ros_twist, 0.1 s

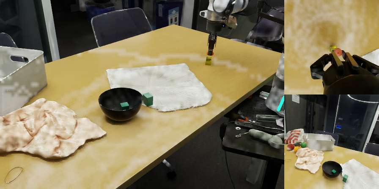R 369 -179 78, 1 0 -100, -17 99 0, 35. Camera 122 1175 606, 37 -78 -51, -90 -43 0

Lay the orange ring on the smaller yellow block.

twist: {linear: {x: -0.006, y: 0.001, z: -0.021}, angular: {x: 0.00, y: 0.00, z: 0.00}}
gripper: {position: 0.000}
